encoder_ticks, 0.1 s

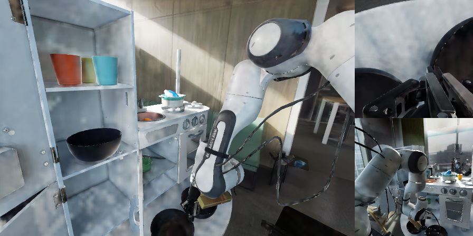R joints -19 44 13 -138 -8 184 13, 455 15 71, 5 17 -98, 25 95 17, 5. Camera 131 413 643, 71 -65 -27, -67 -75 4
1830,2547,2198,482,1957,4141,2191,5

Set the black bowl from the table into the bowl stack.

1821,2540,2203,478,1956,4132,2189,0
